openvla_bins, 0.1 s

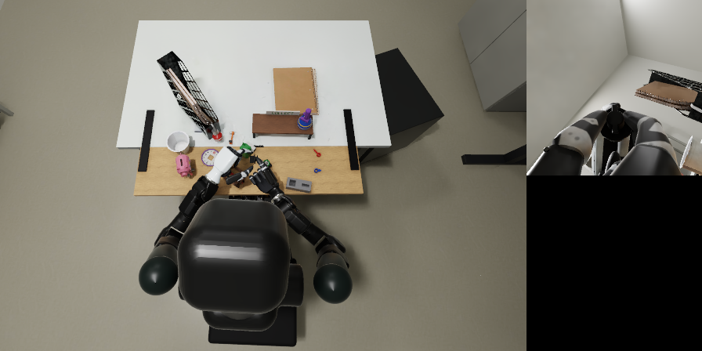R -24 -68 1029, -50 -79 -35, -22 -28 94, 15, tips 6 56 210, 13 87 202, -3 55 138, -25 64 135, -47 75 136. L -46 -63 1029, 98 -8 16, -3 -95 -31, 47, tips 6 41 186, 16 139 186, 25 88 133, 47 96 126, 69 107 120. Camera 1120, 1 -32 -95

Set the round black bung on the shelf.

128 128 128 128 128 128 0 128 128 128 128 128 128 128 128 128 128 128 128 128 128 128 128 128 128 128 127 130 110 128 128 128 128 128 128 128 128 128 128 128 128 128 128 128
